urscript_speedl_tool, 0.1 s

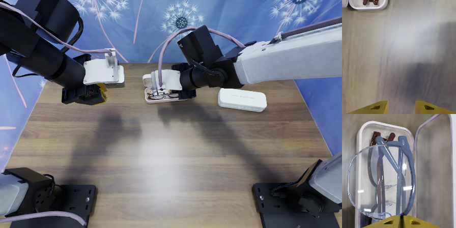R 2 424 338, -53 76 38, -12 -51 85, 1. L -175 344 252, 28 94 22, 15 19 -97, 17. Camera 498, 0 87 48, 100 0 0

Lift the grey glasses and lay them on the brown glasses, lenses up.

speedl(in_tool([0.012, -0.004, 0.055, -0.08, 0.04, -0.01]), a=5) # right
rq_move(255) # right
speedl(in_tool([0.001, -0.010, 0.000, 0.00, 0.00, 0.00]), a=5) # left
rq_move(93) # left
